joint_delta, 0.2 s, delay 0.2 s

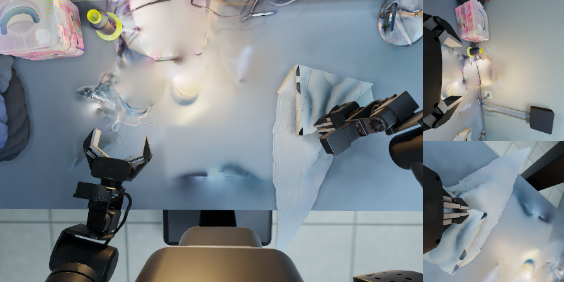R joints 14 -62 11 -114 17 -7 77, 244 -283 70, -19 32 -93, 86 50 -1, 10. L joints 69 19 4 -147 10 0 5, 250 220 210, 95 -15 -28, -16 -99 0, 107. Camera 301 4 850, -13 2 -99, 0 -100 -2

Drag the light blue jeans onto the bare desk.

R413552532541505547533490 L502529496502512493527500
